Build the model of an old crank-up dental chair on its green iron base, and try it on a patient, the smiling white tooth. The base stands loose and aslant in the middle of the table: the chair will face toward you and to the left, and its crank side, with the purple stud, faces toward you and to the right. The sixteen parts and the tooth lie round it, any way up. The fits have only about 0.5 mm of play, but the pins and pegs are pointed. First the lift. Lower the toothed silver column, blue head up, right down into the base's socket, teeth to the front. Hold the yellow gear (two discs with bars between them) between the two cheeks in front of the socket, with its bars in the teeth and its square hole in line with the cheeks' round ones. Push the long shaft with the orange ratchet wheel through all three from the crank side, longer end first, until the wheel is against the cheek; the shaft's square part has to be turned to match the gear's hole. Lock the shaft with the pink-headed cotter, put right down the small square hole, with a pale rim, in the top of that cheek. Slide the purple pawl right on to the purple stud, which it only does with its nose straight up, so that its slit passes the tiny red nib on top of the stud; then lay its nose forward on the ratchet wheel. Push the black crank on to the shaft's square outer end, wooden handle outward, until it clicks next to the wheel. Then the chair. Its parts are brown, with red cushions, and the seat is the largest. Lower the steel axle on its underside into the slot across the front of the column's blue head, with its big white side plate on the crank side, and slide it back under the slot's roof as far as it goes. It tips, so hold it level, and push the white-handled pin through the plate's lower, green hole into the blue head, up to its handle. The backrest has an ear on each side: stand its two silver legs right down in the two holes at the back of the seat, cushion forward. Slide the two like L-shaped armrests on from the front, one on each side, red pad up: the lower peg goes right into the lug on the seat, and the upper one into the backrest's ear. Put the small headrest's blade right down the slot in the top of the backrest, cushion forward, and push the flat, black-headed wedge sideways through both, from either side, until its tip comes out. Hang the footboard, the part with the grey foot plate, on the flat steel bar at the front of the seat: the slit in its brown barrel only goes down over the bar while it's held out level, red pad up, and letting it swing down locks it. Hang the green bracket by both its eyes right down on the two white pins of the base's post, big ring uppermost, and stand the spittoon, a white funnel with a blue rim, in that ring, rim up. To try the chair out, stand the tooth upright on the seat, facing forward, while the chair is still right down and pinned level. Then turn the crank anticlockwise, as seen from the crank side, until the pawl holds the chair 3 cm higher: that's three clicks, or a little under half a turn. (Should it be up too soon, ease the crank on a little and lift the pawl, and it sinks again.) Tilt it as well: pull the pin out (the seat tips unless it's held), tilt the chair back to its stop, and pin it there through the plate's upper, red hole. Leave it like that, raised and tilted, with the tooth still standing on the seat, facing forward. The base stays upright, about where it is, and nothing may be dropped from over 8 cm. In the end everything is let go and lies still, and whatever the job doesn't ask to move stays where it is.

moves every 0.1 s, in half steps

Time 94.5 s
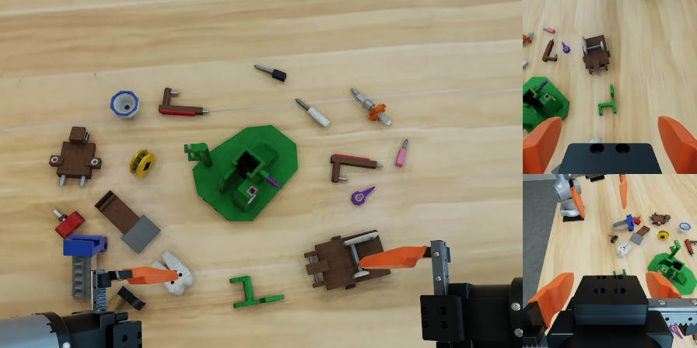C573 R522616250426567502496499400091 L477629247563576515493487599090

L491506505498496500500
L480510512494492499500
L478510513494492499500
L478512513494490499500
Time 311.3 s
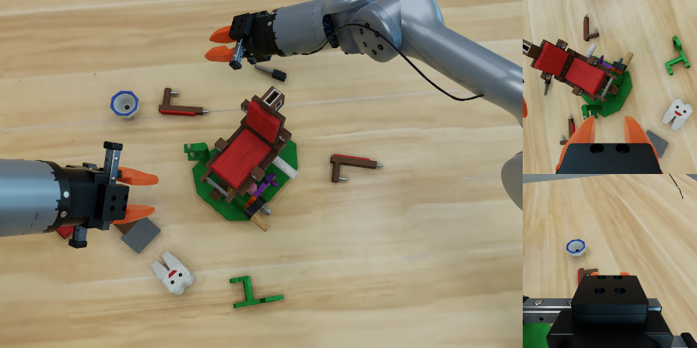C573 R477662350419556518478500402025 L467632283552582522516465592026

R493530495498494502500
R491528493500494502500
R489524491499494504500
R487528488
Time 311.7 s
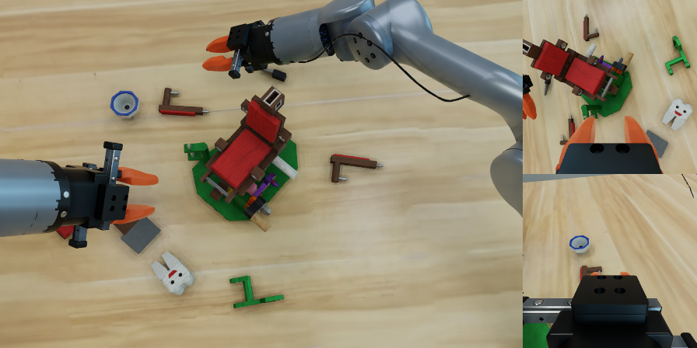C573 R475667349417555515482499402025 L467632283552582522516465592026

R487528488500496502500
R486528484500494502500
R488528486498494502500
R486528486498494502500
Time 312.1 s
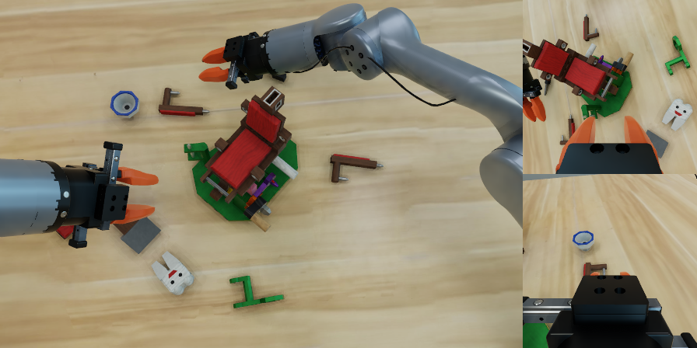C573 R473672347416553512485498401025 L467632283552582522516465592026

R486526486500494502500
R484526484
R486524482500496502500
R486522482
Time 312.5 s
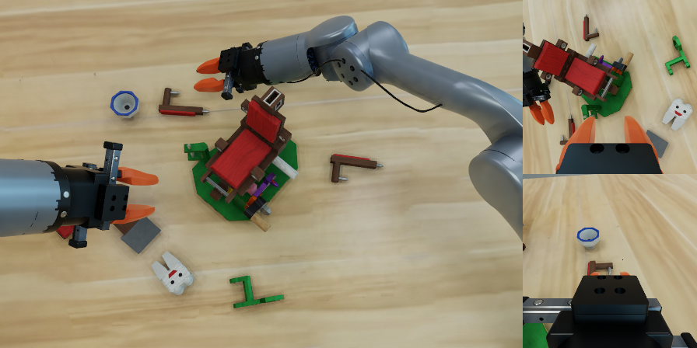C573 R470676345415552509488499401025 L467632283552582522516465592026

R488520484500496502500
R488518486
R490518487
R490516487
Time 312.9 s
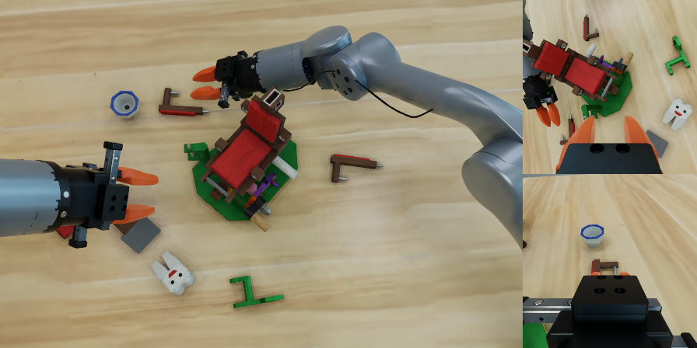C573 R468679342414551508490499401025 L467632283552582522516465592026

R491514489500498500500
R493512491
R493512491500496500500
R493510491
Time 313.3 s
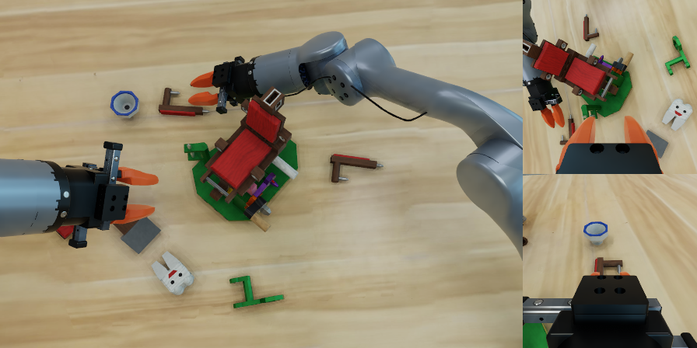C573 R467681341414551507491499400025 L467632283552582522516465592026

R493508491
R491506491
R493506489
R493508491500498500500
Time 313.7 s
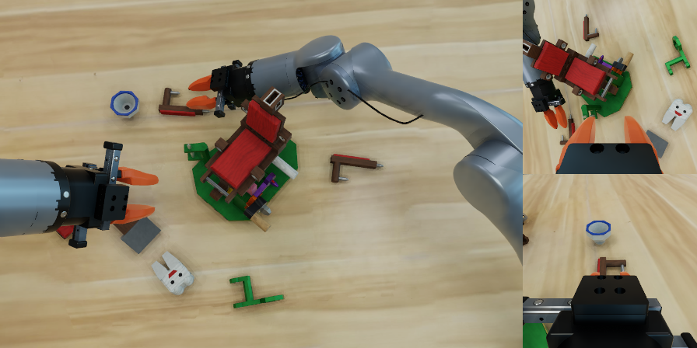C573 R466682340414551507492499400025 L467632283552582522516465592026

R493506491
R493506491
R493506489502500500500
R491508491
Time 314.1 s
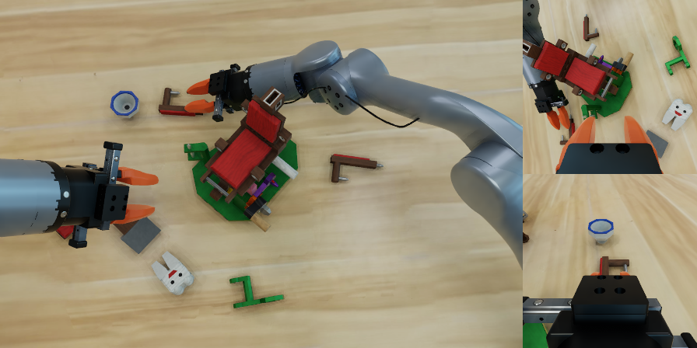C573 R465684339414550507492500400025 L467632283552582522516465592026

R491506489
R493504491500498500500
R495504493
R497502496
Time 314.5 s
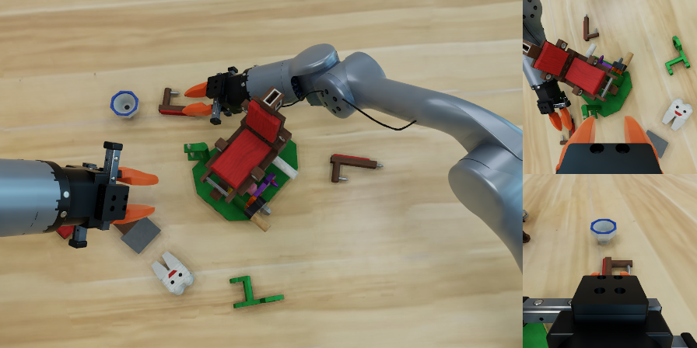C573 R464684338414550506493500400025 L467632283552582522516465592026

R497502496
R497502496
R499502496
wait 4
R496506499
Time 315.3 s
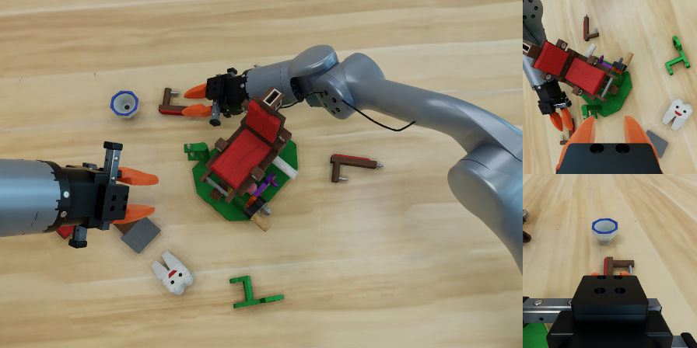C573 R464685337414550506493500400025 L467632283552582522516465592026

R492510499
R490510501
R492508501
R496506501
